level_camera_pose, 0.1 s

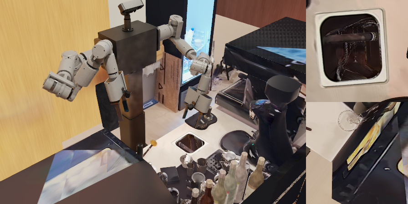R -135 864 1169, 21 95 -23, -16 -20 -97, 94. L 216 1114 1437, -27 94 -21, -61 0 79, 94. Base. Camera 1282, 0 56 83, 100 0 0
R466716542521595477484480403094 L554779609473594479439500579094 B500500500

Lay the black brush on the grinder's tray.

B508501499
